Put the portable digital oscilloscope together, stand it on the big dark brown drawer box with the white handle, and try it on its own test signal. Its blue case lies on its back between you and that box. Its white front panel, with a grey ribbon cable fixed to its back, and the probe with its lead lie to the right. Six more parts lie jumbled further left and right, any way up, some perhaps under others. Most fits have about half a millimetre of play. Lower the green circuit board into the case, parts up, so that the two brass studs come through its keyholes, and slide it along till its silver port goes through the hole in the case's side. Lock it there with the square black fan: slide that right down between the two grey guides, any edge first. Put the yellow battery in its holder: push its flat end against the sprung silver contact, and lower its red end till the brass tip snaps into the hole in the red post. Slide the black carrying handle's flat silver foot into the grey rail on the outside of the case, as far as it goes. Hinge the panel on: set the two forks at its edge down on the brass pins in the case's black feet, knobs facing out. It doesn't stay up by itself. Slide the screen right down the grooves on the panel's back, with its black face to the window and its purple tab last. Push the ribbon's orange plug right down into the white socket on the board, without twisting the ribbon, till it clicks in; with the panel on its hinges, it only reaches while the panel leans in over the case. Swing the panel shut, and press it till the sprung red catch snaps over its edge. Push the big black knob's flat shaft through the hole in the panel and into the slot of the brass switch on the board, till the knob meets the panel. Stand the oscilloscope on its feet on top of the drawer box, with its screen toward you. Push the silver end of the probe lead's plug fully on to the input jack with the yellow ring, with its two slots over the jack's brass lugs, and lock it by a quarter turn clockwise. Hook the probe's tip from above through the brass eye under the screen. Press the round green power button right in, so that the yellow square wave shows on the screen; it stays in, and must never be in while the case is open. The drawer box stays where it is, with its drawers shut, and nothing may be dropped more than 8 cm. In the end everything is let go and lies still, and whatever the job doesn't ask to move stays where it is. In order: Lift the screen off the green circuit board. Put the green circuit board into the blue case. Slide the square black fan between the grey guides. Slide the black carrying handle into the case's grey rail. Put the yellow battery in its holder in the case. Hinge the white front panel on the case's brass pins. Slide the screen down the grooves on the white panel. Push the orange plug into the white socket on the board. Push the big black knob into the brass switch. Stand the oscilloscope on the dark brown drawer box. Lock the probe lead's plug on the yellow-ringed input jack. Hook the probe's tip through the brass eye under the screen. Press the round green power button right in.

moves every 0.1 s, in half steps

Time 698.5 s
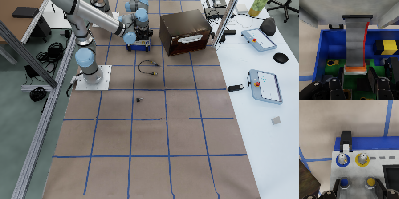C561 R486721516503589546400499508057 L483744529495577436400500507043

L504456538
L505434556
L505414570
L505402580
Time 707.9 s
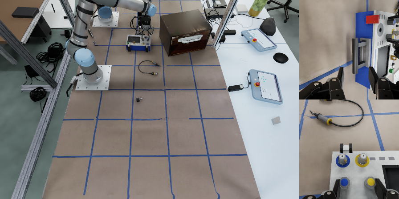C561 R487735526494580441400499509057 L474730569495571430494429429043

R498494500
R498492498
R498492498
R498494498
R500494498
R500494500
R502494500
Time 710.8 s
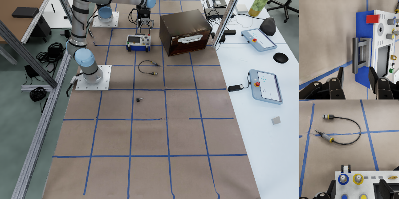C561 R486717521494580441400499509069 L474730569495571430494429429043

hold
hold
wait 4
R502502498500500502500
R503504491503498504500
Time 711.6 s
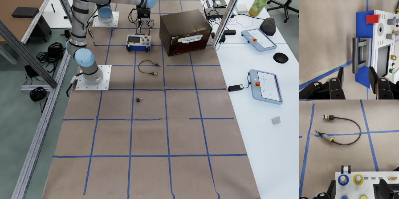C561 R486717521494580441400499509069 L474730569495571430494429429043

R505504483503498508500
R508506474504498512500
R511508468504496514500
R512510460507496517500
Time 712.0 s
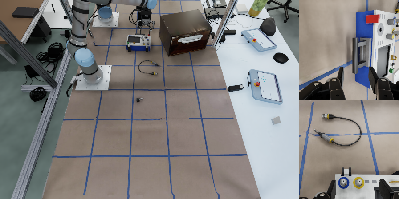C561 R487718518491581442400495508069 L474730569495571430494429429043

R514512451507494519500
R516514445510494523500
R516514437512492524500
R517516430515492528500
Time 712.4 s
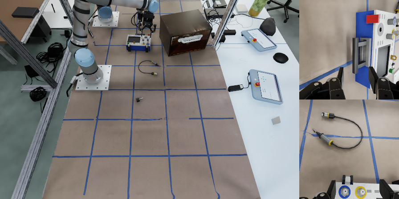C561 R489719512485582445401486505069 L474730569495571430494429429043

R516518424517490530500
R517518418519490531500
R517520414521488533500
R516520410525488532500
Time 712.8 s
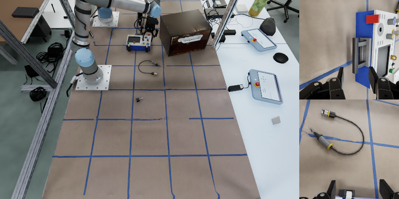C561 R491721502477584450404473499069 L474730569495571430494429429043

R513522405528486534500
R513522401532486533500
R510524399534484533500
R508524395537484531500
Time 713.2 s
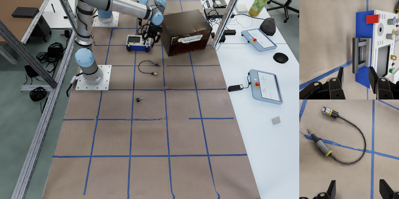C561 R493724491467585459409460489069 L474730569495571430494429429043

R505524394541482530500
R501524392543482528500
R499526391547480525500
R497526391548480523500
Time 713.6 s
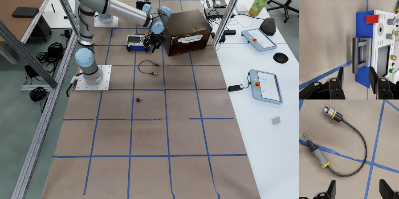C561 R493727478459587472416453475069 L474730569495571430494429429043

R493526392552478520500
R491524392553478516500
R489524392557476513500
R485524393558476509500
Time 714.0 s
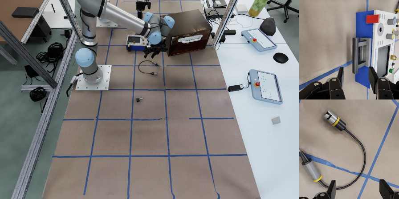C561 R492730465455588488422454457069 L474730569495571430494429429043

R483524393559476503500
R481522396561476498500
R480522398560474493500
R478520400559474489500
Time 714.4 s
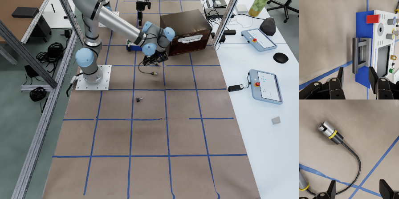C561 R490733452454589505428467439069 L474730569495571430494429429043

R476520403558474483500
R475520405557474477500
R475518407556474473500
R473518409553472467500
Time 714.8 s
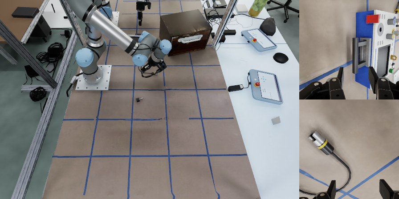C561 R487735440460589522434489426069 L474730569495571430494429429043

R474516411551472462500
R474516413546472458500
R474514415543474453500
R473512417539474451500
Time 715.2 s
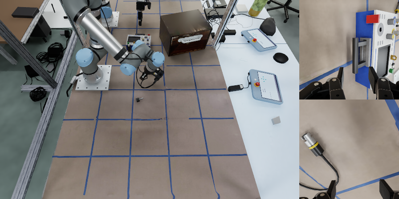C561 R484737430472589537443515419069 L474730569495571430494429429043

R473510419534474448500
R473510421530474445500
R474508423525476441500
R474508425521476440500
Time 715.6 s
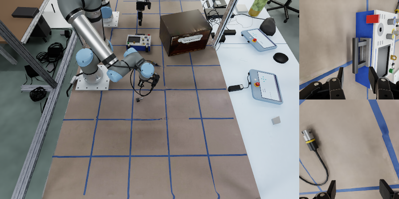C561 R481739420487588547458538418069 L474730569495571430494429429043

R474506427517476439500
R475504429512478437500
R475504429506478436500
R475502431502480437500
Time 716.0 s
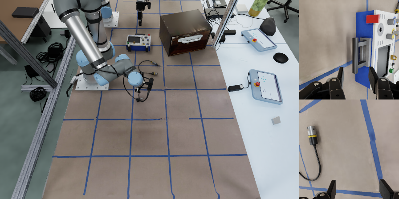C561 R478739411505585552478551417069 L474730569495571430494429429043

R475500431496480438500
R475500433493480440500
R475498435489482441500
R476498437485482444500
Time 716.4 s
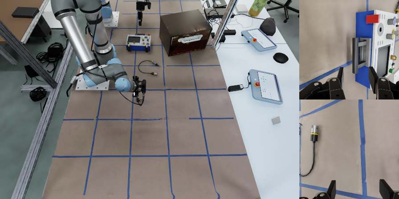C561 R475739403523583551498553415069 L474730569495571430494429429043

R476498439483484444500
R476496441479486447500
R477496443478486449500
R477496445474488451500
